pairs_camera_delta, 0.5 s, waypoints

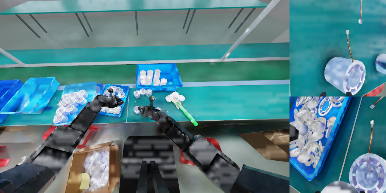R -30 87 595, -70 -17 70, 69 8 72, 30. L -174 49 633, 67 13 73, 72 -39 -58, 16. Base. Camera 692, -1 -50 -87

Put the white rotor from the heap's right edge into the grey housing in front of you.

R: position x=+1 y=+5 z=+5 rotation rx=+5.9 ry=+12.4 rz=-14.1 grip=-6 | L: position x=-24 y=-10 z=+20 rotation rx=-0.1 ry=-16.4 rz=+9.7 grip=+1 | base forward=+0 left=+0 turn_left=+0.0
